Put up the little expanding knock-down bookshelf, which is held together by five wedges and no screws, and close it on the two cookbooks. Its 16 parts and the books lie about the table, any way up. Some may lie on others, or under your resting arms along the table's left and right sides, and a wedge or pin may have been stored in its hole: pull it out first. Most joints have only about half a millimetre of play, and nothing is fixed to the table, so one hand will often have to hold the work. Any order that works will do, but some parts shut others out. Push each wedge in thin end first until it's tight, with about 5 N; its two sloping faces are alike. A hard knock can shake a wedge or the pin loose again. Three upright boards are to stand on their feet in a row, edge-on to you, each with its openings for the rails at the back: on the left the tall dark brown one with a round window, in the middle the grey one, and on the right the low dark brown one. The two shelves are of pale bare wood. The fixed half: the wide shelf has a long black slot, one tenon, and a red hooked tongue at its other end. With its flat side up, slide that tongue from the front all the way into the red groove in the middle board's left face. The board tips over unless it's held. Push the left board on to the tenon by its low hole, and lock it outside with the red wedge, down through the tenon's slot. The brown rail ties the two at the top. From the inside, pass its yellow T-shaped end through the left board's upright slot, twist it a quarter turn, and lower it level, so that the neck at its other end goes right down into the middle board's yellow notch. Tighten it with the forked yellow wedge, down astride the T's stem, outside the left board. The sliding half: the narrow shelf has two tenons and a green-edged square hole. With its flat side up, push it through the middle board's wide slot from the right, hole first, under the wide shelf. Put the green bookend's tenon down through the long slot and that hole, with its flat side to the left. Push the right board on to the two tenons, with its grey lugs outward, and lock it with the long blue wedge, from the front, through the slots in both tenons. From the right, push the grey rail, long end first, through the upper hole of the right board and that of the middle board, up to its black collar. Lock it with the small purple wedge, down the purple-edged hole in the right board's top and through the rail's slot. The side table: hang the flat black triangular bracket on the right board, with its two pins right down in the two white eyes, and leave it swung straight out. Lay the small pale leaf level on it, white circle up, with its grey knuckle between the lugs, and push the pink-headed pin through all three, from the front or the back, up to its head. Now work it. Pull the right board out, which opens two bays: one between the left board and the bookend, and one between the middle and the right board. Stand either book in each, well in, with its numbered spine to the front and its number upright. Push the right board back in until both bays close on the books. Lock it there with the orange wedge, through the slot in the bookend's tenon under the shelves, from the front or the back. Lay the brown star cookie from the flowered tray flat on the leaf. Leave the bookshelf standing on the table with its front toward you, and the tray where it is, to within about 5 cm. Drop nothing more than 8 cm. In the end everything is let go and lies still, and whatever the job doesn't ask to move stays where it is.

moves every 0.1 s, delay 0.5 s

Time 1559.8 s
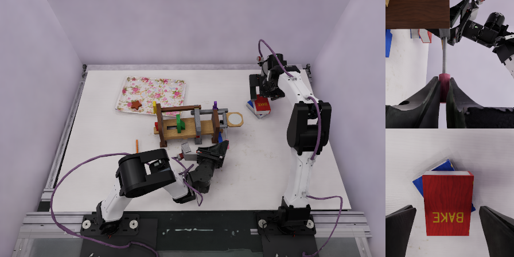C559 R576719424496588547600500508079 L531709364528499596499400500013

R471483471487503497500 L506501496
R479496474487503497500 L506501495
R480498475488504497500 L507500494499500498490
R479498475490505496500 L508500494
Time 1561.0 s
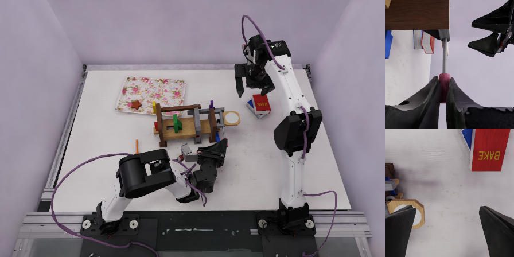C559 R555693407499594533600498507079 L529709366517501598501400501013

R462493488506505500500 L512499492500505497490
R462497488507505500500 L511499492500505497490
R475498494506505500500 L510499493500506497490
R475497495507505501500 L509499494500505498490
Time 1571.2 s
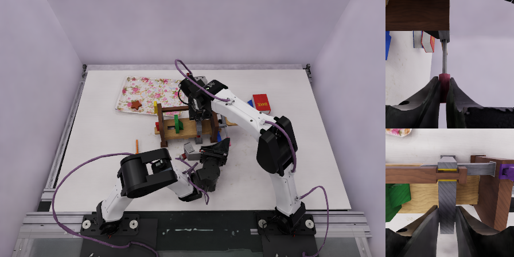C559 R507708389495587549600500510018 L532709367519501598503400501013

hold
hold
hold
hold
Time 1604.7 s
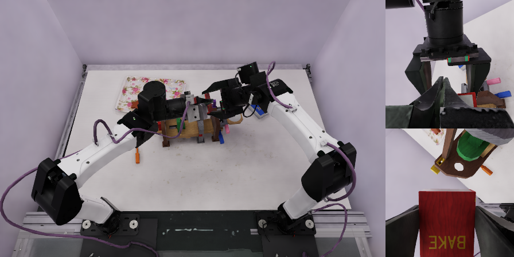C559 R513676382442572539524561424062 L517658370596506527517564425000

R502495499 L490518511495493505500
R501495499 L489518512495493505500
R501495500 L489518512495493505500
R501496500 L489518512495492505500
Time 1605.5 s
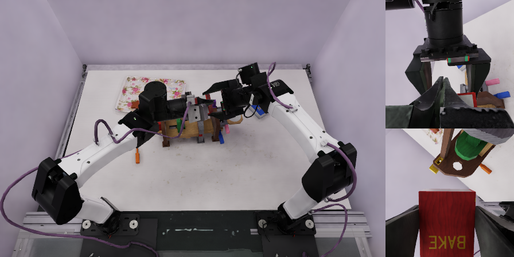C559 R514676382442571539524560424062 L518658370596506526516564425000

R500497501 L488521512494493506540
R499495507 L491529506491496507540
R498496507 L491531505490496507537
R499495508 L492535502489498508524
R498495508503502501490 L495541497488500509500
R499495509502502501490 L495542497487500510500
R498495508502502501490 L495542497487500510500
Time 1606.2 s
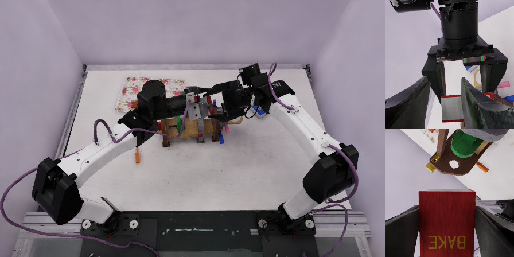C559 R515676380442573537525559423062 L517654373595502531522567429054

R499495508502502501490 L495542497487500510500
R498495507 L496542496487500509500
R499495507 L496542496487501510500
R499496506 L496542496487501510500
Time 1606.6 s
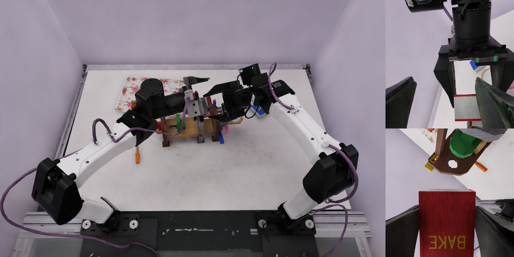C559 R515677379442573536526559423062 L516652374594500534524568431077

R499497505 L496543495487502510500
R499497505 L496543495487502510500
R499499503 L496544495486502510500
R499500503 L497545494486502510500
R499502501 L497546494486502510500
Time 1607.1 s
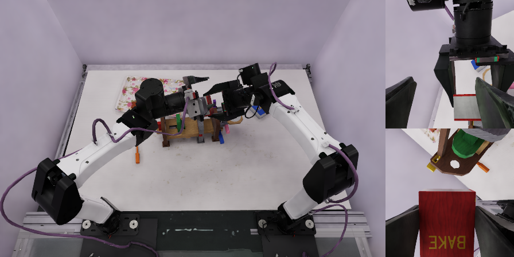C559 R514676380442572538525560424062 L516651375594500535525568432077

R499503501 L497546494486502510500
R500503500 L497546494486502510500
R500503499 L497545494486502510500
R501503499 L497545494486502510500
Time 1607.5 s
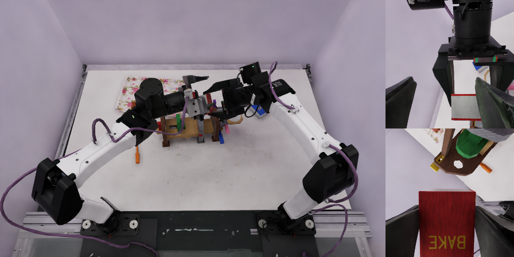C559 R514675381442571539524561424062 L516651375594499535526569432077

R500503498 L497544494487502510500
R501503498 L497544494487502510500
R500503498 L497544494487502510500
R501502499 L497544494487502510500
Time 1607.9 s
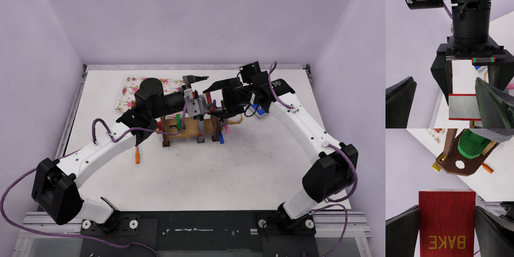C559 R514674382441571539523561425062 L516651375594499535526569432077

R501502498 L497544494487502510500
R501503498 L497543494487502510500
R501502498 L497544494487502510500
R501502498 L497543494487502510500
R501502498 L497543494487502510500
R500502498 L497543494487502510500
R500502498 L497543494487502510500
R501502498 L492537492489502508500
R501502499 L487532490491502507500
R501502499 L482527489492502506500
R501502499 L478521489494502505500
R502502499 L477515491495501504500
R502503500 L475510492497500503500
R503503500 L475506493498499502500
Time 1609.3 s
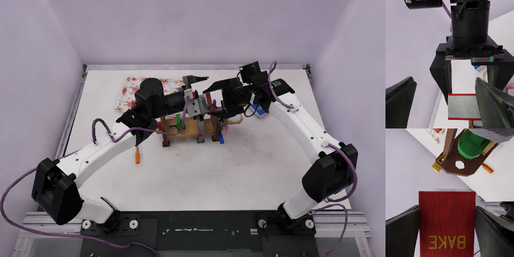C559 R514675382441571539523561424062 L515652375594500535525568432077

R503503500 L475502493499499501500
R502503500 L484499492
R502503500 L491497491
R502503500 L497497490502503499500
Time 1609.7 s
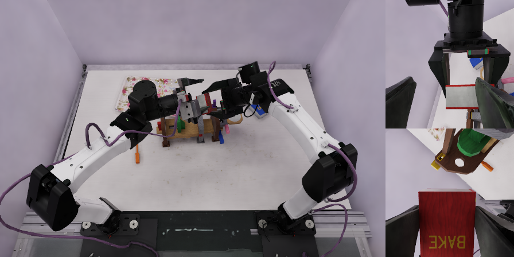C559 R513674381440571538524561424062 L511652373594500534525568431078

R502503500 L498496490502503499500
R502503500 L498496490502503499500
R502503500 L499495491502503499500
R502503500 L501493492502503499500
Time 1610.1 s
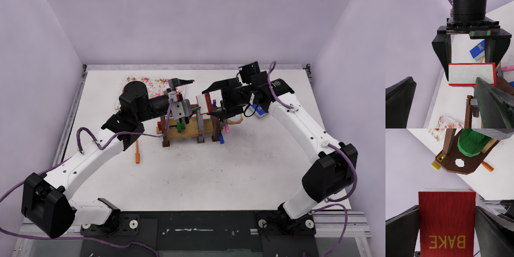C559 R513674381441571539523561424062 L505653373593502537526567430078

R502503501 L502488492504503498500
R502505501 L502485493505503497500
R502505502 L503486493504503497500
R502505501 L503489495503503498500
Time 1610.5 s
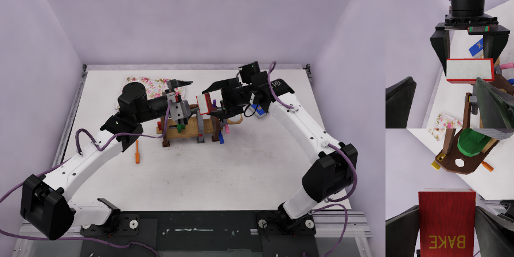C559 R513674381440570538523561424062 L504655373593503538526566430078

R502505501 L503493497502502499500
R502505502 L503494498
R502505502 L502495499
R502505501 L501495500
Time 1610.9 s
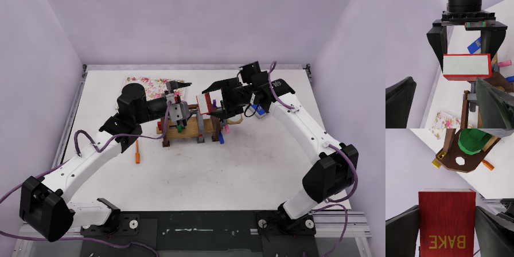C559 R513674381440570538523561425062 L503655372593504537526566430078

R502505501 L501495501
R501504501 L501495501
R501504500 L501496501
R500503500 L501496501
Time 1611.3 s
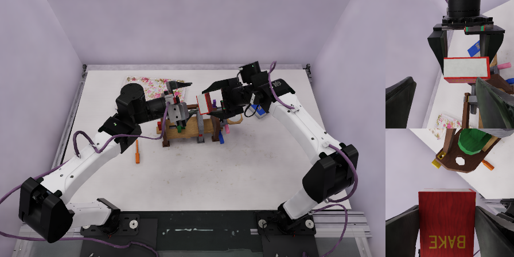C559 R513674381440570539523561425062 L503654371593503536525567430078

R500503500 L501498501
R500503500
R500503500
R500503500 L500502501
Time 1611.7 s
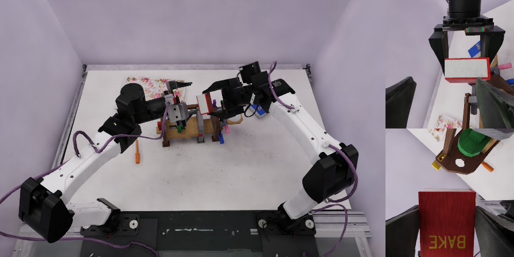C559 R514674381441571539523561424062 L503653371593502536525567430078

R500503500 L500502501
R500503500 L500502501
R500503500 L500502501
R500503500 L500502501
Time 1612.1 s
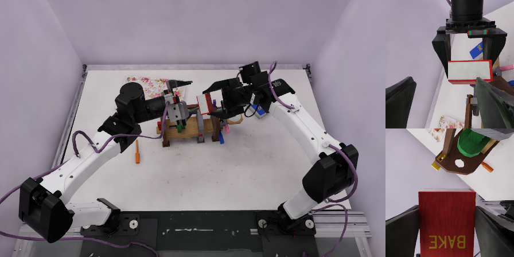C559 R514674381441571539523561424062 L504652371593501536525568431078

R500503500
R500503500
R500502500
R500502500
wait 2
L497508500496496504508
L495516499492492509508
L493524498489488514506
L490527497487486516500
L491521493487485517500
L492514488488485517500
L498505489492489513500
L500504493495492508500
L499508499496495505500
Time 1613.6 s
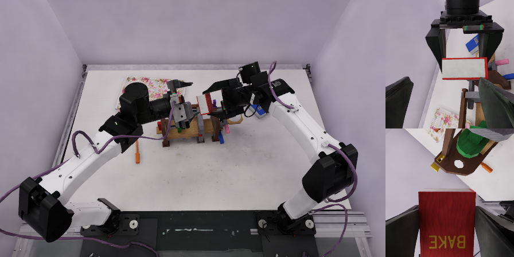C559 R514675381441571539524561424062 L504657371590512541524565428086

L501509501496496504500
L501506501497498502500
L503502501
L504502501
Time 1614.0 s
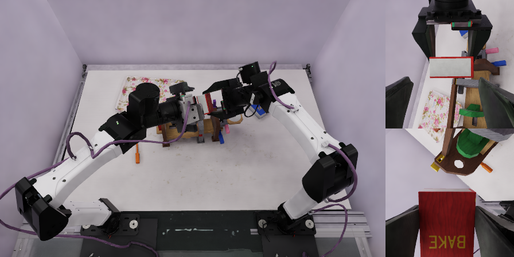C559 R514675381441571539524561424062 L506656366585525547523563426086

L507503501
L507502501
L505499501
L502495502
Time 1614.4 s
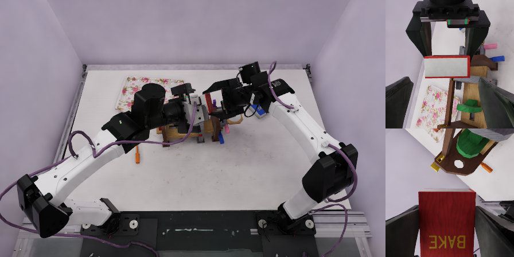C559 R514675381441571539524561424062 L506658367582529549523562425086

L501494501
L501493501
L501494501
L501495501
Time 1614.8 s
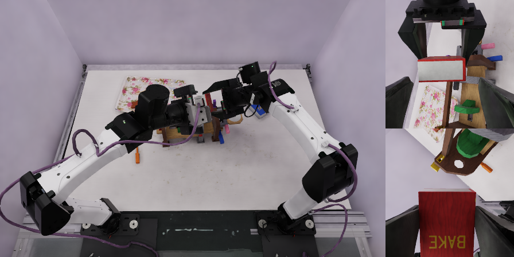C559 R514675381441571539524561424062 L508661367582531548522561424086

L501496501
L501498500
hold
hold
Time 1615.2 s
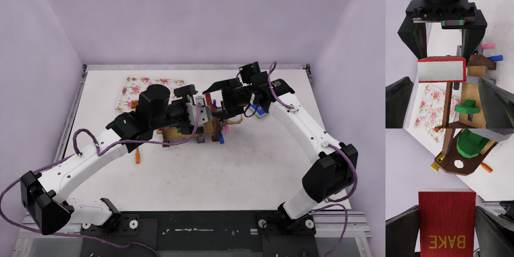C559 R514675381441571539524561424062 L508660367582531549522562424086

hold
hold
L503501503501501500500
L508501506
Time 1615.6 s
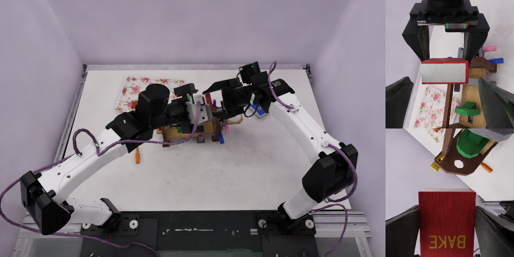C559 R514675381441571539524561424062 L508659367582529549524561424086

L507502506
L509503506
L508503504
L508502503
L508503504500500499500
L508502505
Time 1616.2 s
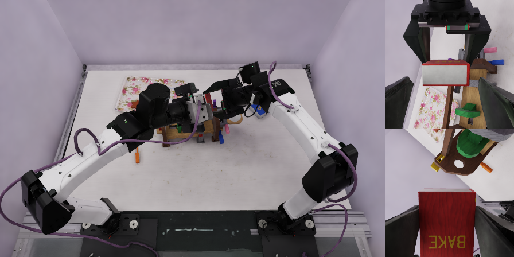C559 R514675381441571539524561424062 L509659368582529549524561424086

L508503505
L506502504
L504500502
L501498501
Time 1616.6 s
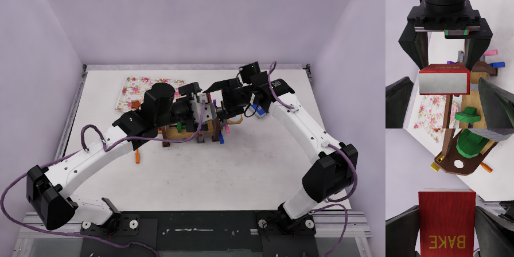C559 R514675381441571539524561424062 L512661370582529549524561424086

L501498501
hold
hold
hold
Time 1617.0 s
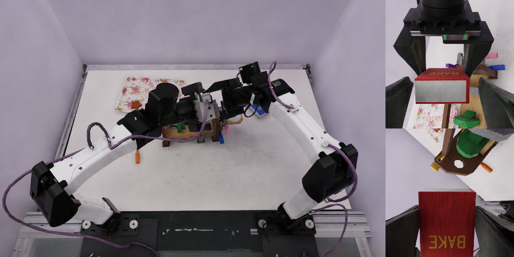C559 R514675381441571539524561424062 L514662371582529549524560424086

hold
hold
L500501500500501501460
L500500500500501501460
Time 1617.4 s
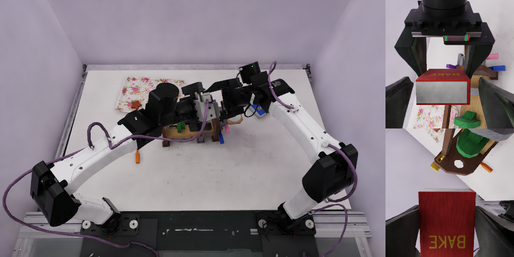C559 R514675381441571539524561424062 L514662371582528549524561424086

L500500500500501501460
L499500499500500501460
L499500499500500501460
L499500499500500501460
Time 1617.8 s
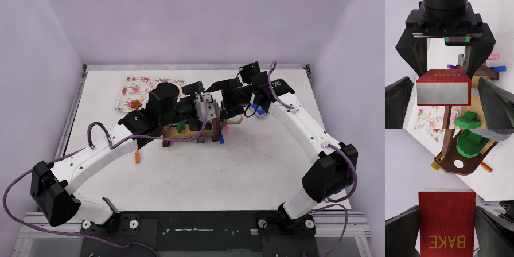C559 R514675381441571539524561424062 L514662371582528549524561424080

hold
hold
hold
hold
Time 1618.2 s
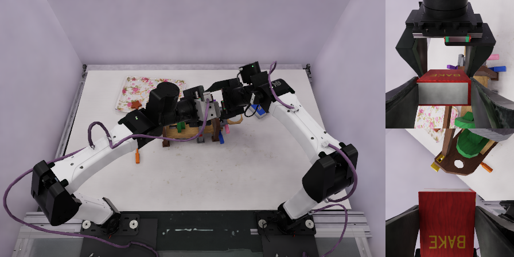C559 R514675381441571539524561424062 L514662371583528549524561424062

R500501499500500499525
R500502499500500499525
R503499496500500499523
R506496493499499499500 L500498500
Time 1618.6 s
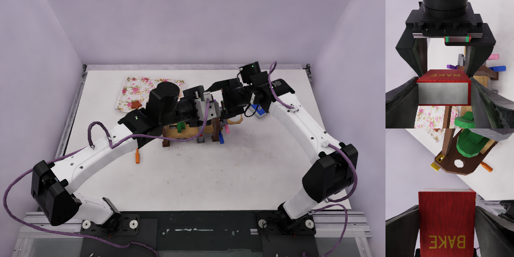C559 R514675381441571538523561424062 L514662371582528549524560424062

R511491490 L501496501
R515485487 L501495501
R520473486501500500500 L501495501
R523462484504501501500 L501495501
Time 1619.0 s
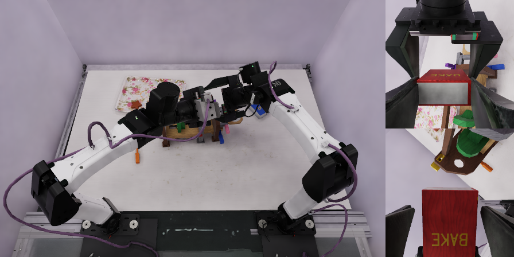C559 R514675381441571538523561424084 L514663371582530549523560423062

R520464476504492500500 L501495501
R516473468502484498500 L501496501
R511486472502479496500 L501497501
R508496479503478495500 L500498501
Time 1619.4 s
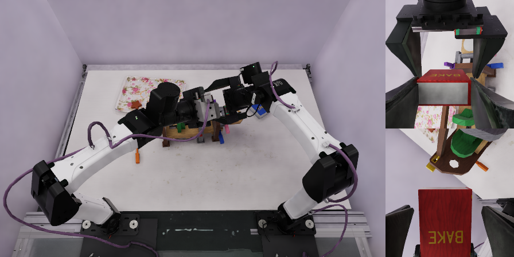C559 R516676380442573536525558422085 L514663371582531548523559423062

R508504489506477495500
R508510498508477495500
R511512505512476495500
R512512510515476495500
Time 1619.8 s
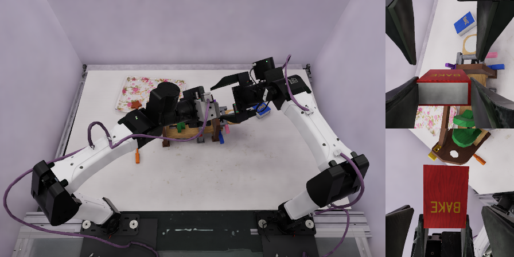C559 R521667375440572535529561426085 L514662371582530549524560424062

R514512516518476495500
R515512519520476494500
R517512524521477494500
R519513527522478493500
